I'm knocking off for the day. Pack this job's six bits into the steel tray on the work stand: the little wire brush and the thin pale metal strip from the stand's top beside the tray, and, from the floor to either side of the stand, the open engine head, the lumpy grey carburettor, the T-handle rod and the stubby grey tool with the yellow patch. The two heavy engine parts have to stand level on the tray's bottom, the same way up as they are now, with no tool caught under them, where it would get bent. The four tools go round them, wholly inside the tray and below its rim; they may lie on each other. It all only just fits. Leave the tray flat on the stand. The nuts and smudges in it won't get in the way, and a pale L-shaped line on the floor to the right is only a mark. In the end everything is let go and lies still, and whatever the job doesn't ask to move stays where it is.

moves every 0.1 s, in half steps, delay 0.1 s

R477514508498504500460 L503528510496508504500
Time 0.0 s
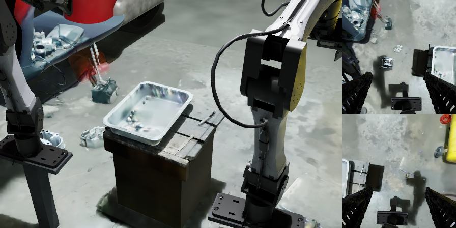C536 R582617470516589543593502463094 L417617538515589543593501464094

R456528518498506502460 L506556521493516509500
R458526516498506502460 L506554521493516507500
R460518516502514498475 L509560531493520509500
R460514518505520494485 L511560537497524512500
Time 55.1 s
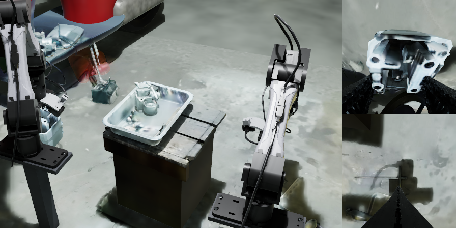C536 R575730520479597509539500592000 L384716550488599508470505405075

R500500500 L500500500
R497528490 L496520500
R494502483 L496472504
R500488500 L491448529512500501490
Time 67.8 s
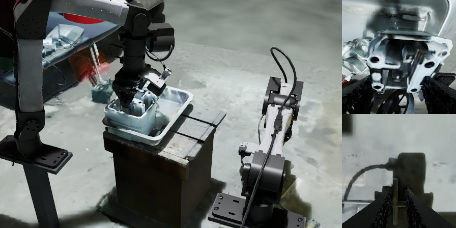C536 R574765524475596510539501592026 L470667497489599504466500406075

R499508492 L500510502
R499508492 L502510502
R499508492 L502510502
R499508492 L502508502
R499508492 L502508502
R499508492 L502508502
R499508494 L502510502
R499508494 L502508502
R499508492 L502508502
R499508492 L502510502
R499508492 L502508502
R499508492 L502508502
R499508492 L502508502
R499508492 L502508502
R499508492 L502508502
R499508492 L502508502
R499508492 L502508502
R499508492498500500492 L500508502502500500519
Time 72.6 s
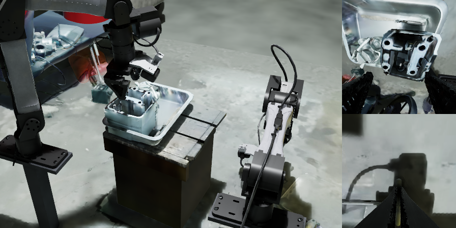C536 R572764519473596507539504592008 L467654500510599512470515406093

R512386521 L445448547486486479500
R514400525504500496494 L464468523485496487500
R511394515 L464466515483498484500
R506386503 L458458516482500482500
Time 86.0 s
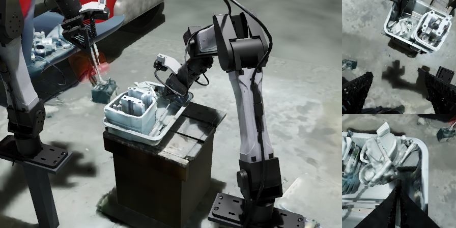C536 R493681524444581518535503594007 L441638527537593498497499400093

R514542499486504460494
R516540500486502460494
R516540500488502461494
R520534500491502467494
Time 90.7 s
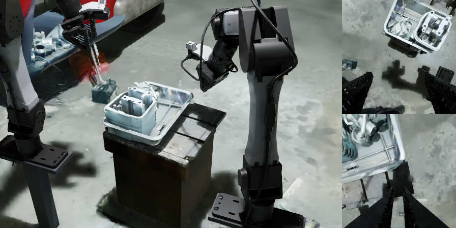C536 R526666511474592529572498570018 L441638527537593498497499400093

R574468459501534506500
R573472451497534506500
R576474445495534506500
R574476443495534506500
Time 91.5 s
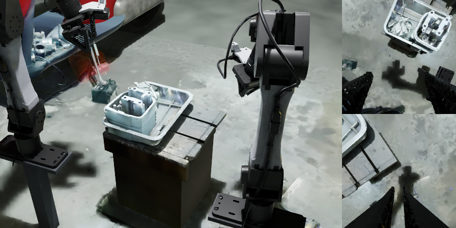C536 R553665500484594530592503539018 L441638527537593498497499400093

R566488438493534505500
R564492438493534505500
R558494441493532505500
R558502441494532503500
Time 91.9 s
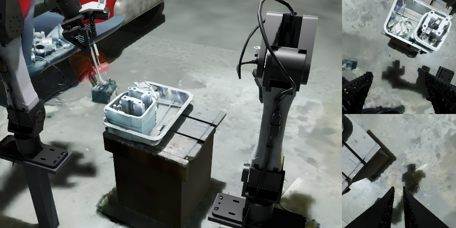C536 R566666493489596527598505521018 L441638527537593498497499400093

R556510443492534503500
R547512446494532503500
R545520450494532503540
R543532452494534503540
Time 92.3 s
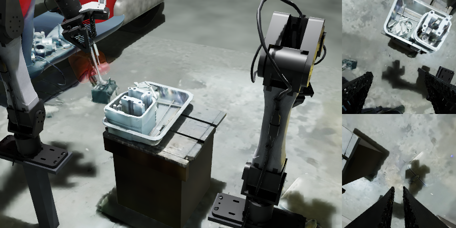C536 R577670486493597523600506503037 L441638527537593498497499400093

R540532458496532504525
R539544466496534502505
R541554472496534500500
R538562476496534500500
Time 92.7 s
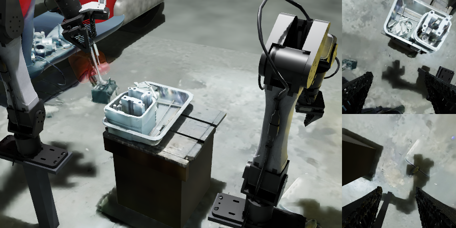C536 R583677478495598517599507485061 L441638527537593498497499400093

R538566476496534500500
R538568480498536498500
R538572480498536498500
R538574480498536498500
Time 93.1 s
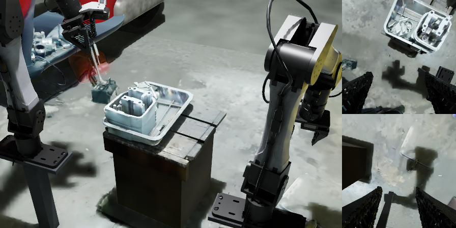C536 R589689473497599511595507468061 L441638527537593498497499400093

R540574480498536496500
R540572482498536496500
R538574482498538496500
R536576483498538496500
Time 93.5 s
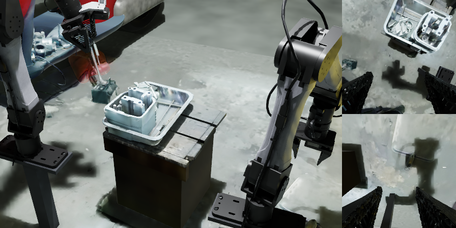C536 R594702469498600506588504452061 L441638527537593498497499400093

R534576483498538496500
R532576485498536496500
R529578487498536496500
R525576486496536496500
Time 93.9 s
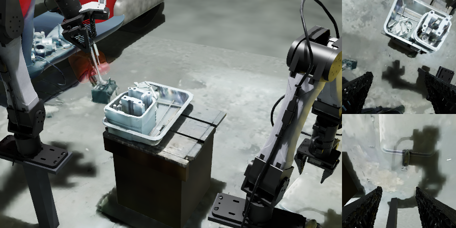C536 R599716465499600501578501437061 L441638527537593498497499400093

R525578492501526494500
R526576496505516494500
R530578503509510493500
R527552509509506493500
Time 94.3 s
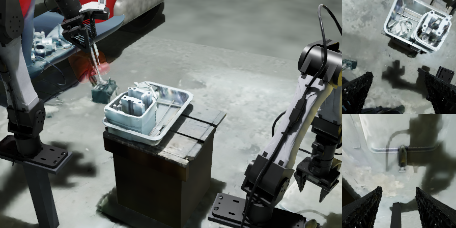C536 R600730461498600497571499430061 L441638527537593498497499400093

R527546515509504491500
R526538521511502491500
R523542516509502493500
R515538509507502495500
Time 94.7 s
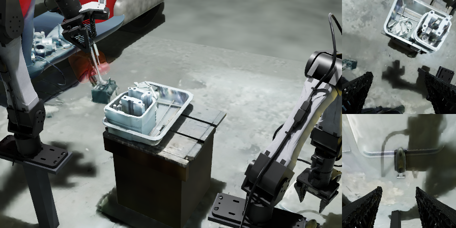C536 R601739462499600498571499429061 L441638527537593498497499400093

R515528509507502495500
R515512511509502495500
R515510511507502495500
R513510509506502497500
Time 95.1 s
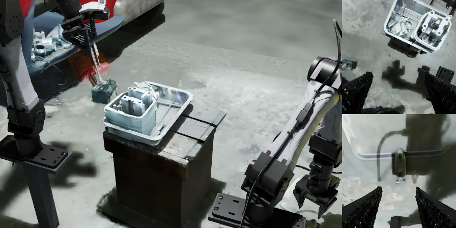C536 R602743462500600499571499429061 L441638527537593498497499400093

R509514507
R506514505
R505512507
R507512507
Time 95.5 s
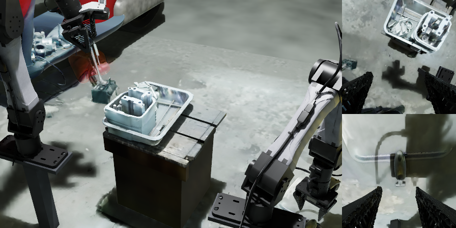C536 R602747462500600499571499429061 L441638527537593498497499400093

R507506507
R507500507
R507496507
R505494507
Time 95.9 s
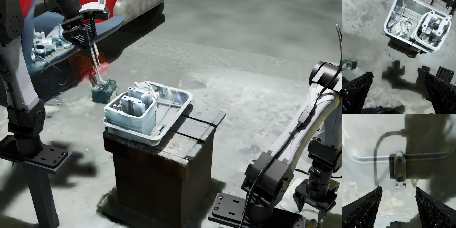C536 R603748462501600499571499429061 L441638527537593498497499400093

R505494507
R504496504
R504496504
R504494504
R504494504
R504494504
R504496504
R504496504
R504496504
R504494504
R502496504
R502496504
R502496504
R502496504
R500496504
R500496504
R500496504
R500496504
R500496504
R500496504
R500496502
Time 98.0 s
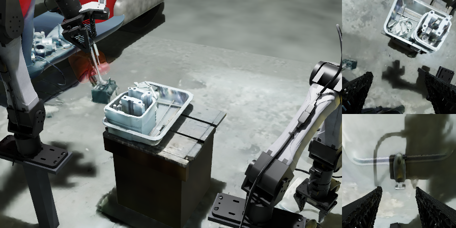C536 R604748463502600500570499429061 L441638527537593498497499400093

R508518505
R513540507502498500500
R517558510
R514562505
R508546505
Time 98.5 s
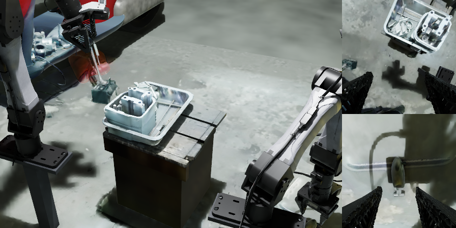C536 R606755463502600500569499428061 L441638527537593498497499400093

R506538505
R504532504
R502532504
R498526500
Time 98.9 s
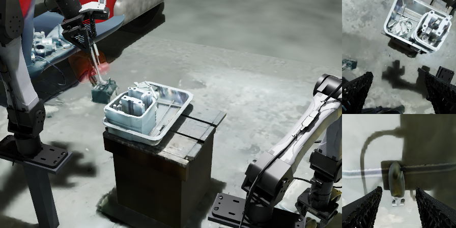C536 R607760464502600500569499428061 L441638527537593498497499400093

R496524500502494502500
R498522500502494502500
R498524502502494502500
R496524500500494502500
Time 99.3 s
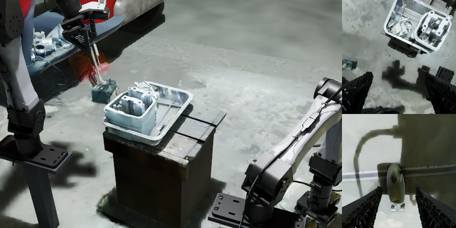C536 R607763463502600500569499427061 L441638527537593498497499400093

R494520499500494502500
R494514499500494502500
R496510502500494500500
R498508502502494500500
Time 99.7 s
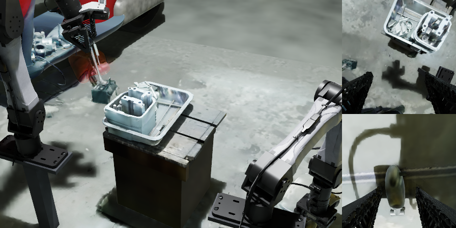C536 R607764463502600500569499427061 L441638527537593498497499400093

R496508502502494502500
R494508501500494502500
R492508499500494502500
R492508499500494502500
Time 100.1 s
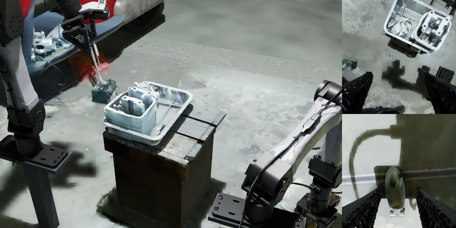C536 R607764464503600501569499427061 L441638527537593498497499400093

R492508499500494502500
R492508499500494502500
R492508499500494504500
R492508499500494504500
R492508499500494502500
R492508497500494502500
R490508497500494502500
R490508497500494504500
R488508497500494504500
R488508497500494504500
R490508497500494504500
R490508497500494504500
R490508497500494502500
R492508497500494502500
R490508497500494502500
R490508497498494504500
R488510495498494504500
R490508497500494504500
R490508497500494504460
R490508497500494504460
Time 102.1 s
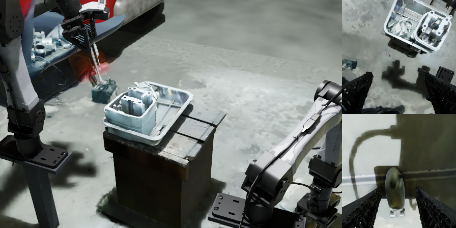C536 R608764464503600501569499427042 L441638527537593498497499400093

R490508497498494502460
R490508497498494502467
R490508497500494502467
R490508497500494502467
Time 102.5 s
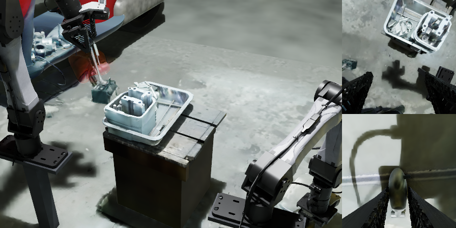C536 R607764464503600501569499427034 L441638527537593498497499400093

R503494508502494500490
R514478517504494496490
R531458533509494491490
R548440547513494485490
R555414555518494480490
R557396556520494478490
R531378533518490484490
R511370515513488489490
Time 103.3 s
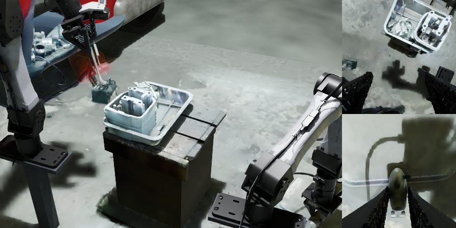C536 R613753469510599508569499428034 L441638527537593498497499400093

R483360492511486495490
R470356479508484499490
R448358475506484505490
R436362480503482506490
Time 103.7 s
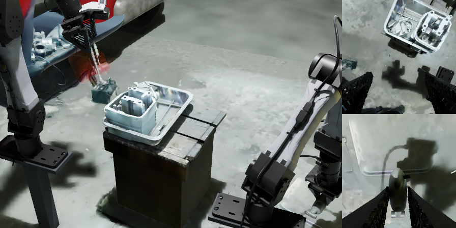C536 R611731466514598513571499430034 L441638527537593498497499400093

R422366495503482508490
R411370506503482510490
R397376526501482512490
R390382536501484514490
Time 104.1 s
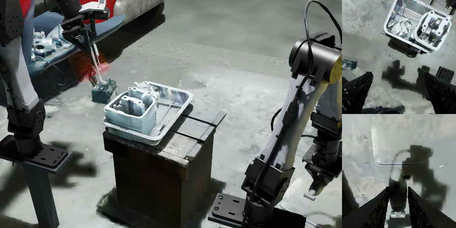C536 R602710467514597517576500435034 L441638527537593498497499400093

R388388538498488516490
R392388538498492516490
R401380545499494514490
R405374547501494512490
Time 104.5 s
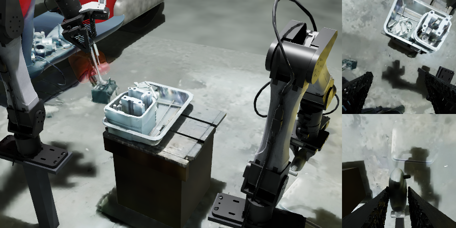C536 R587694475509598518581503442034 L441638527537593498497499400093

R401376545501496512490
R398378539499496512490
R390388536499496512490
R388392536499496510490
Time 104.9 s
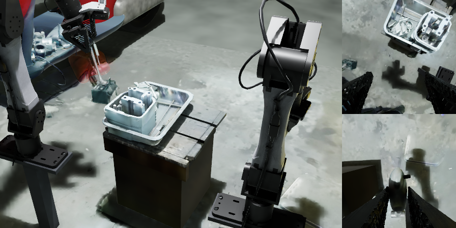C536 R573677486505598521584507446034 L441638527537593498497499400093

R395410528499498508490
R406426521499498508490
R414438518499500508490
R439454510
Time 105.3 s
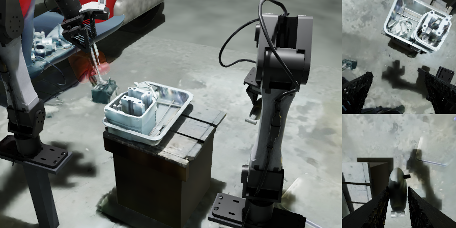C536 R558666493501598522586511450034 L441638527537593498497499400093

R436464514498500504490
R430474517498500504490
R417476526498496504490
R438478520
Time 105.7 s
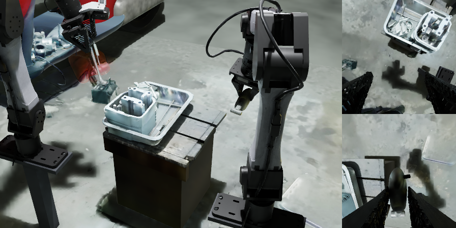C536 R547662497498597522587513452034 L441638527537593498497499400093

R440482522
R434486522498500500490
R417488528500496500490
R436488522
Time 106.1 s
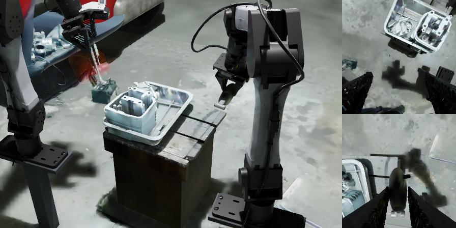C536 R535662501495597522587515454034 L441638527537593498497499400093

R442488521
R437488526502500498490
R423488533
R438490522
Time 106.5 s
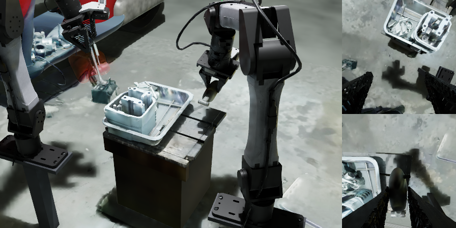C536 R525662506494597522588516456034 L441638527537593498497499400093

R440496520502498498490
R438500522
R423502531502496498490
R437500524
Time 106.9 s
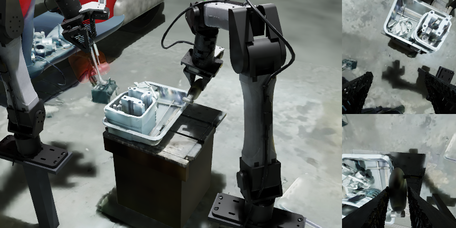C536 R514663509492597522589517457034 L441638527537593498497499400093

R452510518496498496490
R462516515491500493490
R462522515489500491490
R465524505487500491490
